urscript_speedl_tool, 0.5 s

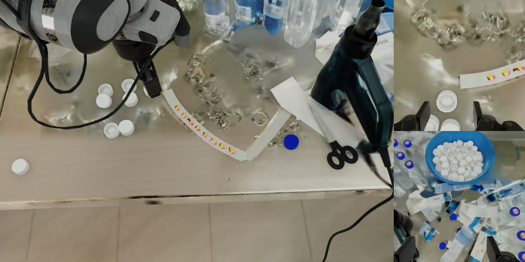R 434 312 386, -1 88 47, 100 -1 3, 89. L -163 657 469, 1 100 -1, 37 -1 -93, 58. Camera 700, -9 88 47, 99 10 0

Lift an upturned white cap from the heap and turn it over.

speedl(in_tool([0.000, 0.000, 0.000, 0.00, 0.00, 0.00]), a=5) # right
rq_move(2) # right
speedl(in_tool([0.001, 0.000, 0.030, 0.01, 0.00, 0.01]), a=5) # left
rq_move(89) # left
